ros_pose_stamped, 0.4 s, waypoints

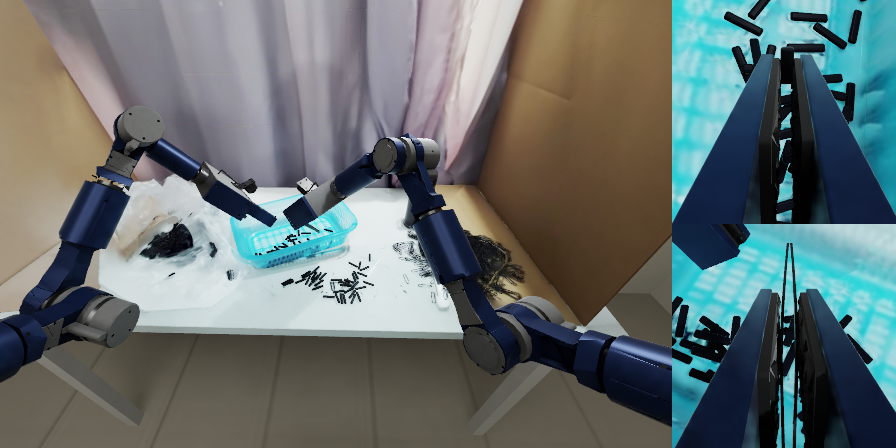R 637 89 114, 46 54 -71, 76 -65 0, 5. L 649 162 91, 19 -60 -77, -84 -51 19, 3. Base. Head 0 40. Camera 115 1 522, 77 0 -64, 0 -100 0
right_pose: {position: {x: 0.6367, y: 0.0895, z: 0.1136}, orientation: {x: -0.839, y: -0.388, z: -0.346, w: 0.160}}
right_gripper: {position: 0.0051}
left_pose: {position: {x: 0.6491, y: 0.1618, z: 0.0911}, orientation: {x: 0.835, y: -0.436, z: 0.239, w: 0.238}}
left_gripper: {position: 0.0027}
base: {forward: 0.0000, left: 0.0000, turn_left: 0.000}
head: {pan: 0.000, tilt: 0.698}

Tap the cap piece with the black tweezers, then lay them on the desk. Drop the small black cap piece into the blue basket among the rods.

right_pose: {position: {x: 0.6447, y: 0.0975, z: 0.1136}, orientation: {x: -0.840, y: -0.387, z: -0.347, w: 0.159}}
right_gripper: {position: 0.0000}
left_pose: {position: {x: 0.6551, y: 0.1618, z: 0.0891}, orientation: {x: 0.831, y: -0.434, z: 0.245, w: 0.247}}
left_gripper: {position: 0.0000}
base: {forward: -0.0005, left: 0.0002, turn_left: 0.000}
head: {pan: 0.000, tilt: 0.696}
